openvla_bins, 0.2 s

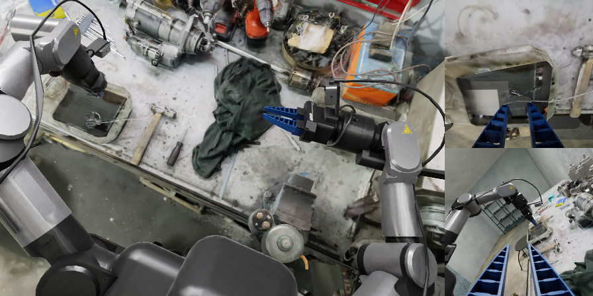R 107 -79 762, -97 -25 5, 19 -57 80, 28. L -368 -160 963, 0 26 96, 92 39 -10, 25. Camera 996, 0 -27 -96

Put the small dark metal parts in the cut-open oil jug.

128 128 128 128 128 128 70 128 131 137 128 128 128 0
